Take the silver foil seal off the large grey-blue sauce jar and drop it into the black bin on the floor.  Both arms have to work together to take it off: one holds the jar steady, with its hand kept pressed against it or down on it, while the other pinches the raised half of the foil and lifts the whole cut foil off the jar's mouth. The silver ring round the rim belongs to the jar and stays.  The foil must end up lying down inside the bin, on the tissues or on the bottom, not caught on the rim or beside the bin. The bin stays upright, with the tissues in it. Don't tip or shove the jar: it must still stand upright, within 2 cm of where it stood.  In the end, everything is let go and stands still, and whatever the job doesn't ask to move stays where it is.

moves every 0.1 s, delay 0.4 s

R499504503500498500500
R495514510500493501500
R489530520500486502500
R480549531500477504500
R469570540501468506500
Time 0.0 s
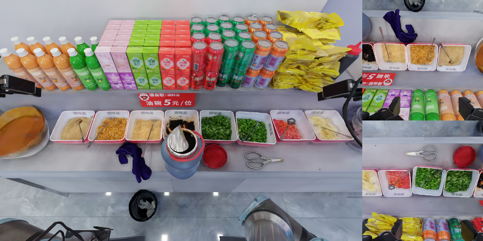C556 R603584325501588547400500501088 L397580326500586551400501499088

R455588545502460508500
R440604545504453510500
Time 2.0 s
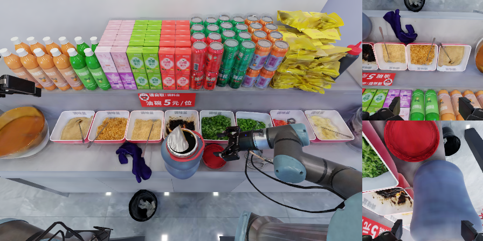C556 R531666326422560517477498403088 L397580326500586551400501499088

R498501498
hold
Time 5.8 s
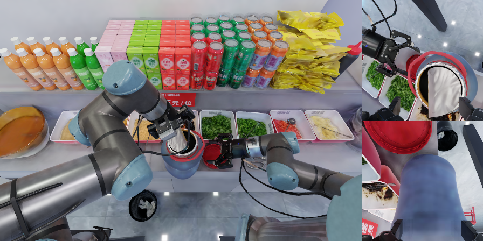C556 R526668322420558514483500402088 L499628325537592513413539468088

R488501500 L501507503500500500485
R489500500 L501507503500500500485
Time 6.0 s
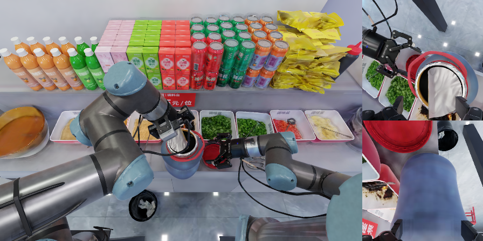C556 R525669323420558514483500402088 L499629326537592513413539468074

R490500500 L502507503500500500485
R490500500 L502507502
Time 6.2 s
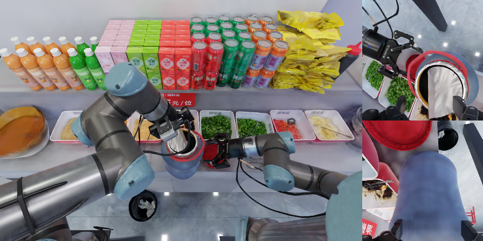C556 R523669323420558514483500402088 L500630326537592513413539468074

R491501499 L502506502500500500494
R493501499 L501505502
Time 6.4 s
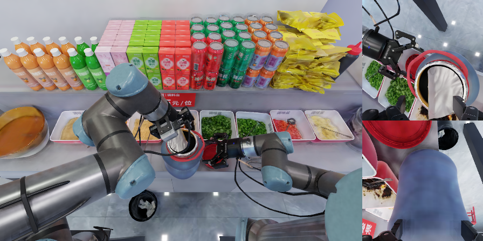C556 R521669323420558514483500402088 L500631326537592513414539468074

R495501499 L501505502500500500486
R496500500 L501504501500500500486
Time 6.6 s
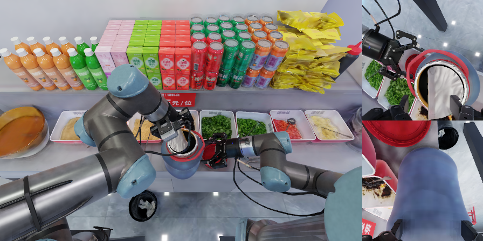C556 R520669323420558514483500402088 L500632326537592513414539468059

R497500500 L501504501500500500486
R497500500 L501504501
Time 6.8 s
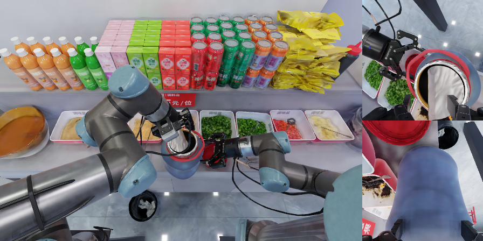C556 R519669323420558514483500402088 L500632327537592513414539468059

R498500500 L501504501500500500493
R498500500 L501504501
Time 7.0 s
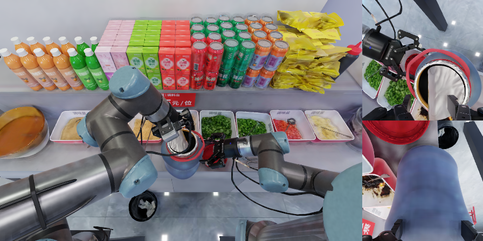C556 R519669323420558514483500402088 L500633327537592513414539468060

L501503501
R498500500 L501503501500500500486
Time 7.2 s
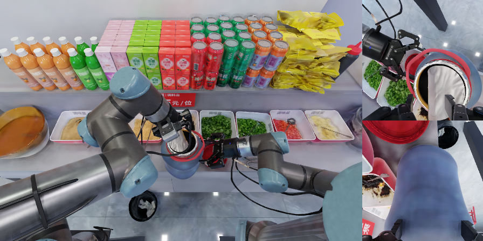C556 R518669323419558514483500402088 L500633327537592513414539468045

R498500500 L501503501500500500486
R497500500 L501503501500500500486
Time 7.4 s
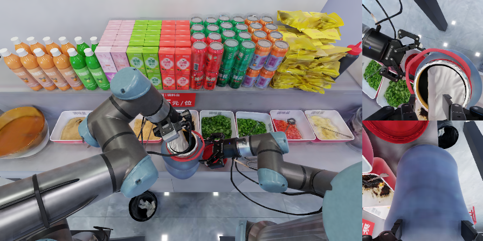C556 R518669323420558514482500402088 L501634327537592513414539468045

R497500500 L501504501
R497500500 L501504501500500500494
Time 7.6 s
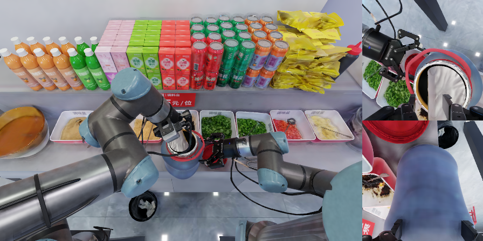C556 R518669323420558514482500402088 L501634327537592513414539468045

R496499500 L502504501
R496499500 L502503501
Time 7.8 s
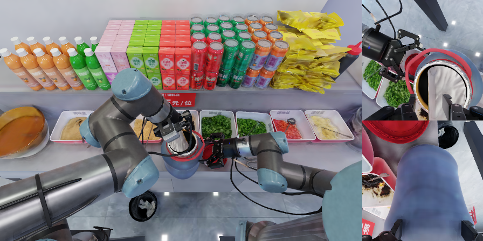C556 R518669323420558514482500402088 L501635327537592513414539468037

R496499500 L501503500
R497499500 L501502500
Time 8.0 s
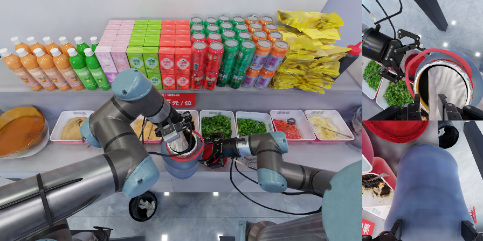C556 R518669323420558514482500402088 L501635327537592513414539468031

R498500500
hold
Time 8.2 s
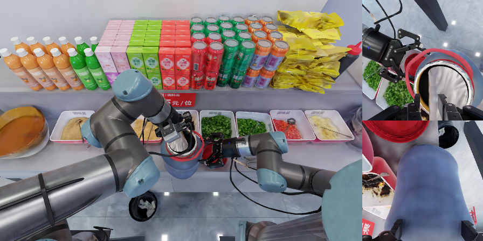C556 R518669323420558514482500402088 L501636327537592513414539468031

hold
hold
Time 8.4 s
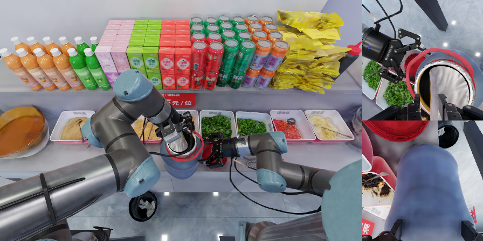C556 R517669323420558514482500402088 L501636327537592513414539468031

hold
hold
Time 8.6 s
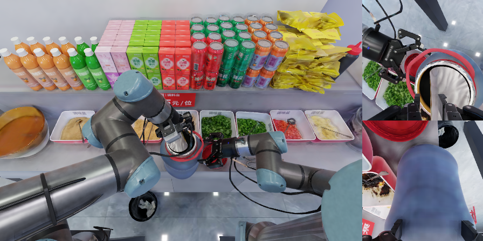C556 R517669323420558514482500402088 L501636327537592513414539468031

hold
L500500500500500500470
L500499500500500500470
L500499500500500500470
hold
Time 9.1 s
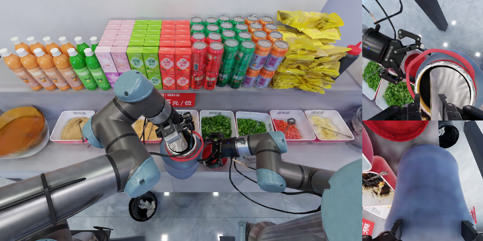C556 R517669323420558514482500402088 L502636327537592513414539468031

L500499500500500500480
L500499500500500500493
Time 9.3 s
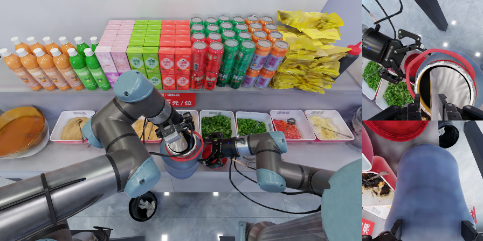C556 R517669323420558514482500402088 L502636327537592513414539468031

hold
hold
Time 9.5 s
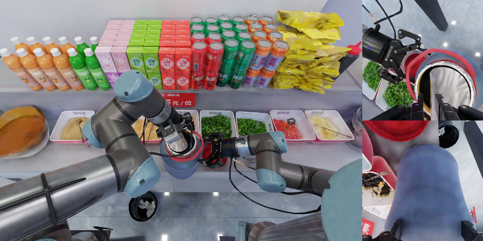C556 R517669323420558514482500402088 L502636327537592513414539468007

L500497501
L500495501
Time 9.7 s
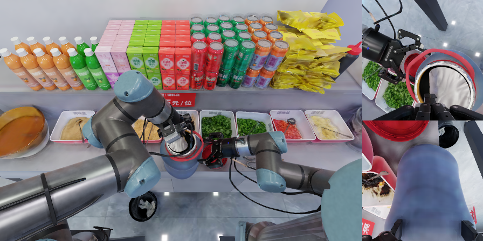C556 R517669323420558514482500402088 L501636327536592513413539468002

L500489501
L500484500
L492474497
L483468493
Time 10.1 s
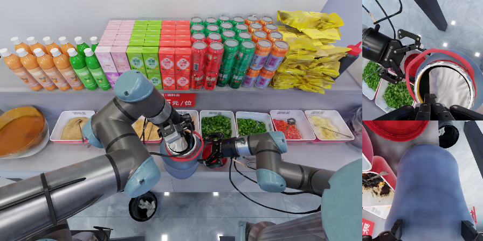C556 R517669323420558514482500402088 L501636327536592513413539468002

L466457486
L451450480
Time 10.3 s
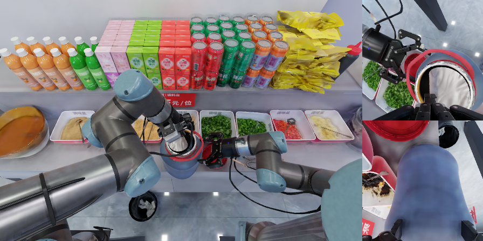C556 R517669323420558514482500402088 L502635327537592513414539468002

L439444475
L432441471
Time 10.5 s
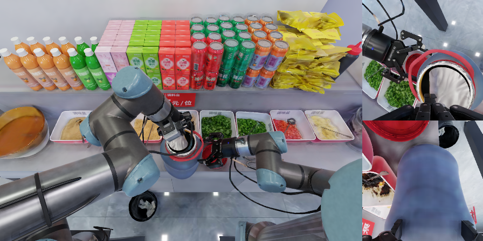C556 R517669323420558514482500402088 L501632327537592513414539468002

L446455477
L448458478
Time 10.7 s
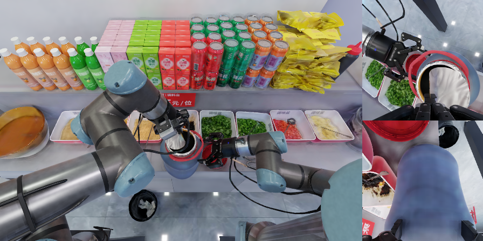C556 R517669323420558514482500402088 L496626325537592513414539468002

L450460479
L457465482
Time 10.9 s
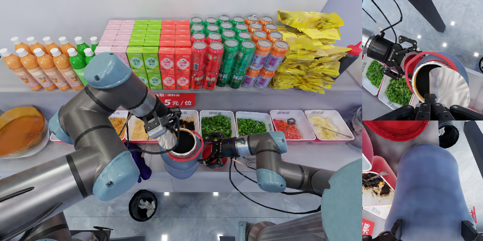C556 R517669323420558514482500402088 L489619322537592513414539468002

L462469484
L474479489
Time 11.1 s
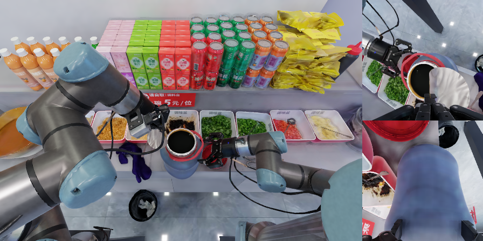C556 R517669323420558514482500402088 L482613319537592513414539468002

L484487493
L491493496
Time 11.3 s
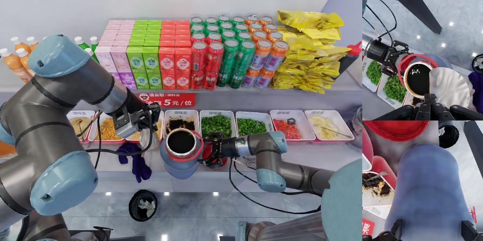C556 R517669323420558514482500402088 L476609317537592513414539468002

L496497498
L498498499
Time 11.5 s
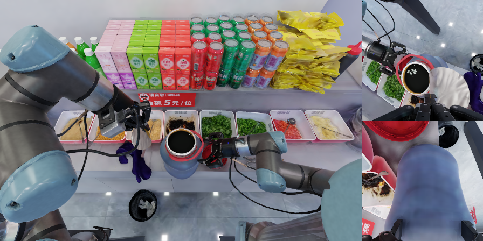C556 R517669323420558514482500402088 L472605315537592513414539468002

hold
hold
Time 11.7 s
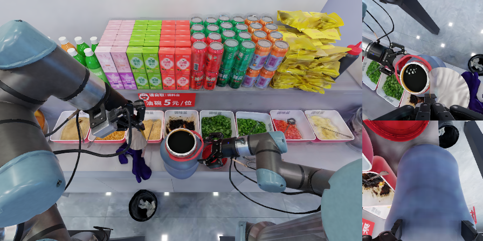C556 R517669323420558514482500402088 L470604314537592513414539468002

hold
hold
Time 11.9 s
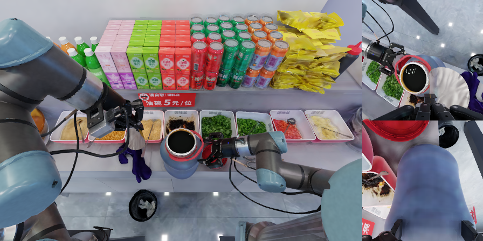C556 R517669323420558514482500402088 L470603314537592513414539468002

L499515503500502502499
L494554510499505507499
L482610515496510514499
L482604513496509513499
L463647507493514518499
L467615502494511514499
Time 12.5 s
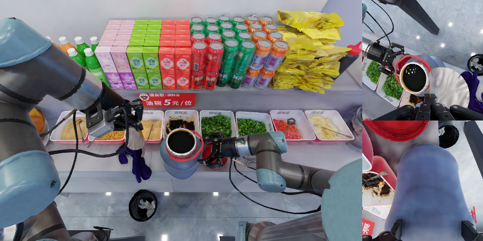C556 R517669323420558514482500402088 L470605315536592513413538469002

L444650488490516517498
L453616486492512513499
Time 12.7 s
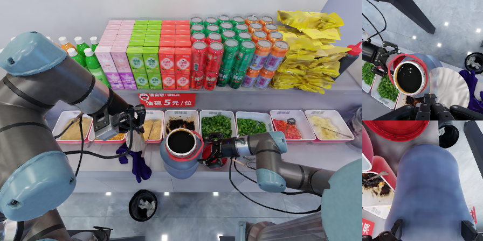C556 R517669323420558514482500402088 L468618317531595510410533472002

L429640467488516516499
L443605470491513512499
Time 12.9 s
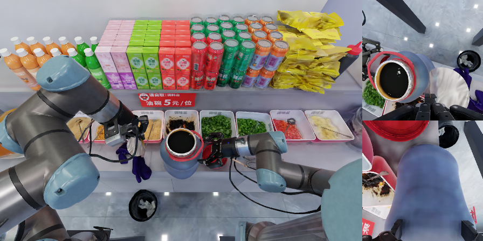C556 R517669323420558514482500402088 L464633318525597506406526476002

L425617452488515513499
L442585460490512510499
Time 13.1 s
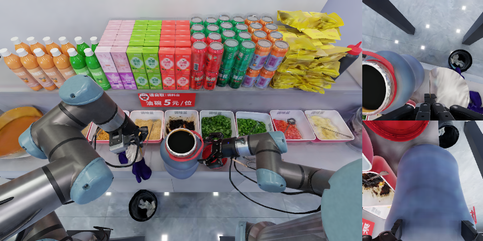C556 R517669323420558514482500402088 L459650317519598502404519481002

L434585449489512510499
L443567453490510508499
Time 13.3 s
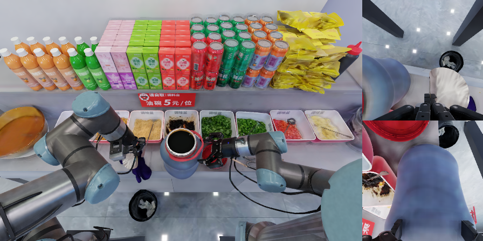C556 R517669323420558514482500402088 L451665314513599496402512486002

L457549463492508506499
L471531475495505503499
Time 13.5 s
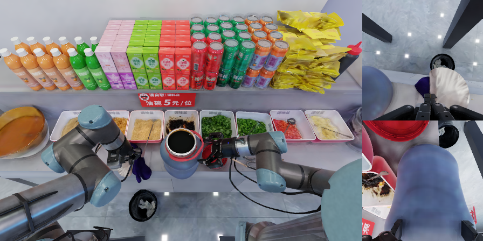C556 R517669323420558514482500402088 L443677309508599492401507491002

L484517485497503502499
L491508492
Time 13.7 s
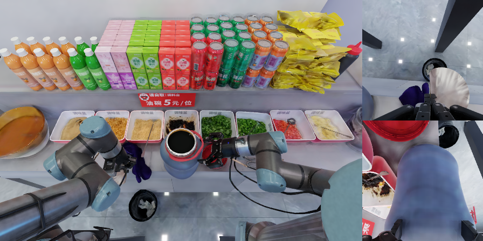C556 R517669323420558514482500402088 L436686304504599487400503496002

L495504496
L497502498
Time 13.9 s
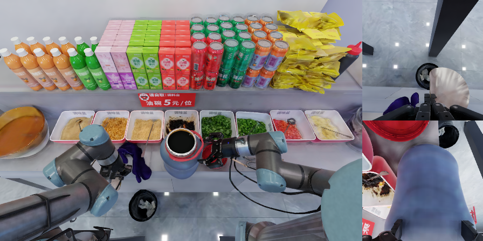C556 R517669323420558514482500402088 L431692299501599484400501499002

L498502498
L499501499
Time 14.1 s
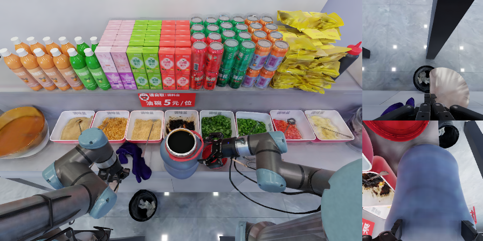C556 R517669323420558514482500402088 L430694298500599483400500500002

L499501499
L499501499
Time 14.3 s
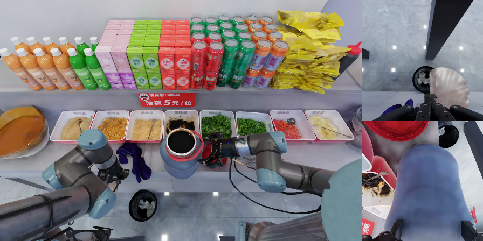C556 R517669323420558514482500402088 L429694298500598483400500500002

L499501499
L499501499
L499501499
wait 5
L500500500500500500540
R499500499 L500500500500500500540
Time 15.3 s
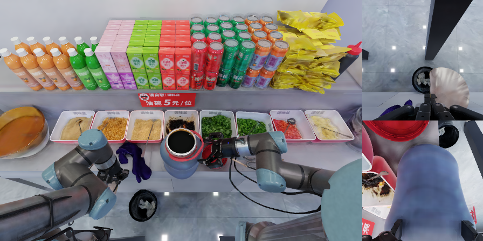C556 R517669323420558514482500402088 L429694297500598482400500500002

R499499499 L500499500500500500540
L500499500500500500540
R507493497 L500489500500500500540
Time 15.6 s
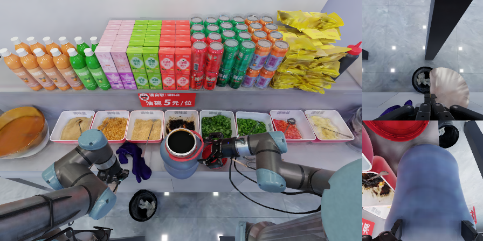C556 R517669323420558514482500402088 L429694297500598482400500500002

R515487496 L500479500500500500540
R530475494 L501459501500500500540
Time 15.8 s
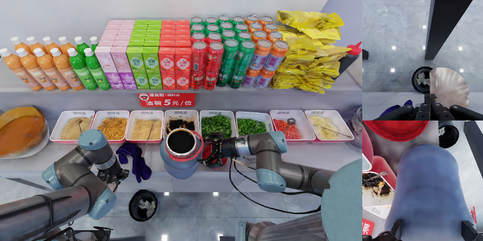C556 R517669323420558514482500402088 L429694297500598482400500500012

R543465493 L501443501501500500540
R553457491 L501430501501500500540
